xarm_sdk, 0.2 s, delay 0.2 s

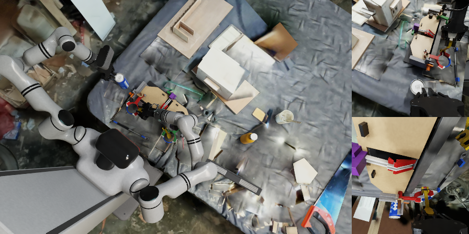R 254 93 155, -23 76 -61, -96 -29 0, 21. L 301 298 206, 13 -29 -95, -93 -36 -1, 13. Camera 179 -200 1321, 14 11 -98, 63 -78 0
right.set_servo_cartesian([254.3, 92.8, 155.4, -179.6, 52.2, -72.6])
right.set_gripper_position(281)
left.set_servo_cartesian([301.4, 297.9, 205.5, -179.1, -18.4, -68.9])
left.set_gripper_position(170)

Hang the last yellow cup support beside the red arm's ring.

right.set_servo_cartesian([248.4, 111.4, 154.4, -178.6, 35.2, -71.3])
right.set_gripper_position(0)
left.set_servo_cartesian([301.4, 297.7, 205.6, -179.1, -18.3, -68.9])
left.set_gripper_position(173)
